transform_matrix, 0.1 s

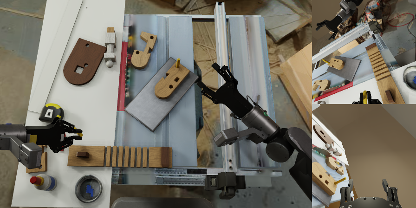R 506 -106 168, 71 70 8, 29 -39 87, 69. L 357 246 113, 18 -78 -60, -87 15 -47, 9. Camera 172 32 909, 33 0 -95, 1 -100 0
right matrix: -0.643 0.289 0.709 0.506 0.598 -0.389 0.701 -0.106 0.478 0.875 0.076 0.168; gripper: 0.069
left matrix: -0.459 -0.870 0.181 0.357 -0.602 0.155 -0.783 0.246 0.653 -0.468 -0.595 0.113; gripper: 0.009

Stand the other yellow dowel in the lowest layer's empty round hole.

right matrix: -0.643 0.289 0.709 0.506 0.598 -0.389 0.701 -0.106 0.478 0.875 0.077 0.168; gripper: 0.070
left matrix: -0.428 -0.884 0.191 0.373 -0.570 0.100 -0.816 0.222 0.701 -0.458 -0.546 0.114; gripper: 0.000
